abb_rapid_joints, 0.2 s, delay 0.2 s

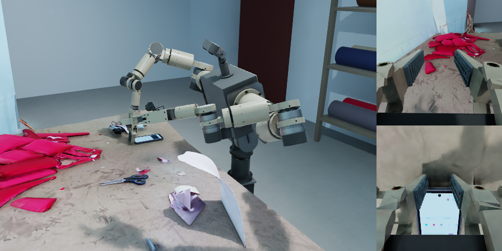R joints 33 78 119 68 -48 41 26, 544 -303 18, 15 2 -99, 11 -99 0, 34. L joints -83 28 71 -102 -13 -24 -84, 664 359 362, 69 -67 -28, -72 -67 -18, 46. Base. Head -8 58. Camera 880 1622 808, -31 -89 -34, -94 33 0
T_ROB_R: MoveAbsJ [33.3,77.7,119.0,68.2,-48.3,41.2,26.0], vmax, fine, tool0;
T_ROB_R: g_MoveTo 33.5;
T_ROB_L: MoveAbsJ [-82.9,28.4,71.5,-101.9,-12.6,-23.7,-84.5], vmax, fine, tool0;
T_ROB_L: g_MoveTo 45.5;
Set_base [0.0,0.0,0.0];
Set_head [-7.9,58.0];

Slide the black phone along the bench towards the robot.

T_ROB_R: MoveAbsJ [35.2,76.8,118.3,73.3,-49.3,39.7,26.5], vmax, fine, tool0;
T_ROB_R: g_MoveTo 32.5;
T_ROB_L: g_MoveTo 45.1;
Set_base [-0.1,-0.1,0.0];
Set_head [-7.8,57.9];
